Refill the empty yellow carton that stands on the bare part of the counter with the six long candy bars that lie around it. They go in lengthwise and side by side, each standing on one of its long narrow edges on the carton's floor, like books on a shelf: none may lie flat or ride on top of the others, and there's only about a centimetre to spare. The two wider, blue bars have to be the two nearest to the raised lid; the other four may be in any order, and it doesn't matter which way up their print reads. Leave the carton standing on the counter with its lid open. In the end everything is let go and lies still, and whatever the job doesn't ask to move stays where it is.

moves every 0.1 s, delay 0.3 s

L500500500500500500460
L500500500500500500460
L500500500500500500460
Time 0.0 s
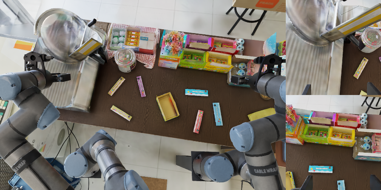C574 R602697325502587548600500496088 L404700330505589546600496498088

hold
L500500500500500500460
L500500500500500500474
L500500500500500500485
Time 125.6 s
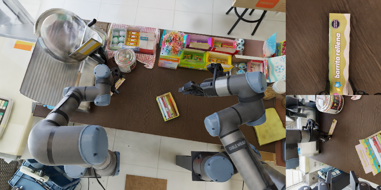C574 R539716316430571511570570489033 L446797342500600499580500440032

L549438479495492488490
L559442474494491485490
L566445471493490484490
L569447470493489483490
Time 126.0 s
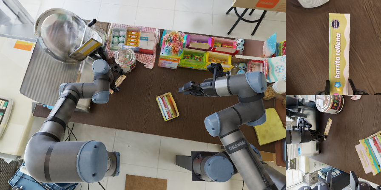C574 R539716316430571511570570489033 L451783340504600498581496442032

L571448469493489483490
L571448469493488482490
L571448469493488482490
L571448469493488482490
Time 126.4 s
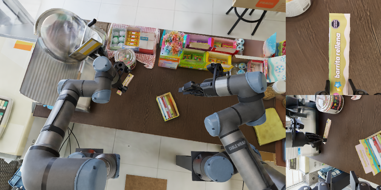C574 R539716316430571511570570489033 L466770334517598493584482449032

L572449469492489482490
L572449469492489482490
L554461476494492487490
L554460476494491487490
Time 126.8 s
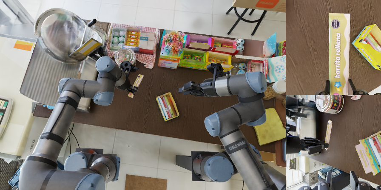C574 R539716316430571511570570489033 L485756326534593490585465460032

L555459475494491486490
L561455473494490485490
L566452471493489483490
L569450471493489483490
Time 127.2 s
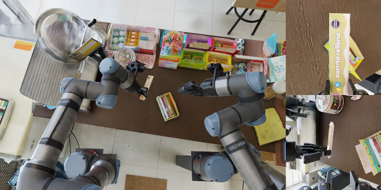C574 R539716316430571511570570489033 L500747320546588488583453469032

L570449470493489482490
L571448470493489482490
L564450474494491485490
L558453478496493489490
